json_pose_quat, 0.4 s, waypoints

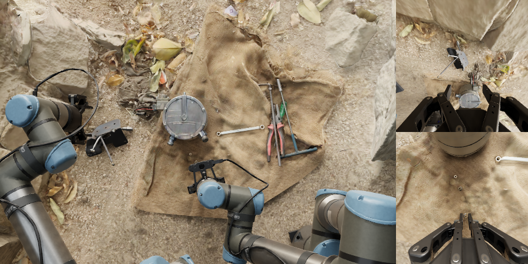R 320 15 31, 13 0 -99, 0 -100 0, 16. L 594 315 280, 1 -22 -98, 96 -28 7, 80. Camera 352 33 1439, 11 -3 -99, -25 -97 0
{"right": {"position": [0.320, 0.015, 0.031], "rotation": [0.001, 0.998, 0.000, 0.067], "gripper": 0.016}, "left": {"position": [0.594, 0.315, 0.280], "rotation": [0.089, 0.797, 0.595, -0.063], "gripper": 0.080}}

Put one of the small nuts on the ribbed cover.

{"right": {"position": [0.321, 0.014, 0.021], "rotation": [0.002, 0.998, 0.001, 0.067]}, "left": {"position": [0.594, 0.314, 0.280]}}
